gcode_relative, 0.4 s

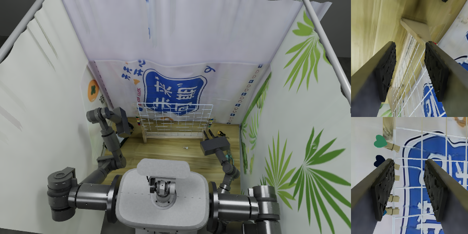R 529 -234 257, 89 30 -35, -33 95 -1, 29. L 491 264 310, 26 -21 -94, 92 35 17, 28. Camera -159 -36 1514, 53 1 -85, 7 -100 2

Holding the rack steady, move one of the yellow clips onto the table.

T1 G91 G1 X39.8 Y37.9 Z-1.1 A-2.2 B5.7 C5.0 S26.2
T2 G91 G1 X55.7 Y2.5 Z-42.1 A-8.8 B4.6 C-10.2 S26.6
